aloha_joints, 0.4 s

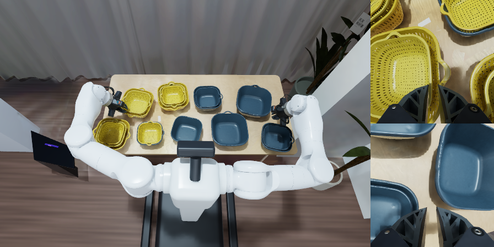R joints -65 -16 69 -81 -3 -2 76, 435 -468 149, 29 19 -94, 96 -9 28, 12. L joints 9 -27 7 -59 -18 -30 -66, 481 393 118, 15 -40 -90, -92 28 -28, 12. Camera -193 31 1240, 46 0 -89, 1 -100 0
[0.161, -0.464, 0.128, -1.026, -0.319, -0.530, -1.151, 0.15, -1.135, -0.273, 1.197, -1.411, -0.051, -0.035, 1.321, 0.15]

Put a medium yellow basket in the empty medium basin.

[0.163, -0.496, 0.124, -0.967, -0.334, -0.555, -1.166, 0.15, -1.135, -0.273, 1.197, -1.411, -0.051, -0.035, 1.321, 0.15]
